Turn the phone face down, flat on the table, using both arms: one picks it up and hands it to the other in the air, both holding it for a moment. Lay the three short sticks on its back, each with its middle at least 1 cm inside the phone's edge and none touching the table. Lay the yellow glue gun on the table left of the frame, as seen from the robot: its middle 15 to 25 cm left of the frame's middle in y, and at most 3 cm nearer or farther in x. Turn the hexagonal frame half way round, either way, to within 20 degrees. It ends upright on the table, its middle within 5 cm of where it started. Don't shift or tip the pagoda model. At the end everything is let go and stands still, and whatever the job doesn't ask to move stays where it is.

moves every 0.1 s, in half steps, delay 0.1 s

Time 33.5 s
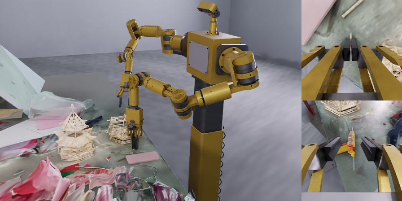C520 R456694758492574434401500512047e474595883 L477713654500600501412500548003e532627615

hold
L500490500
L500482500
L519458475500516500498
L541434449500532500498
L524460462499520502498
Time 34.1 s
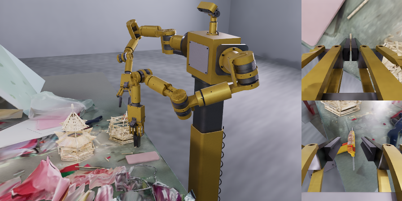C520 R456694758492574434401500512047e474595883 L481707650501600500417501556003e532627612

L501490485
hold
hold
hold
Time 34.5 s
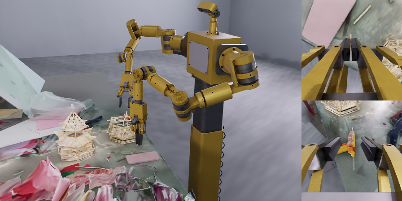C520 R456694758492574434401500512047e474595883 L483703647500600500420500560003e533627605

L508504490500506500498e505506487
L527514465503518499498e518522455
L550522435503530499498e533536423
L565526417500534500498e545540408
L565524417498532499498e547534415
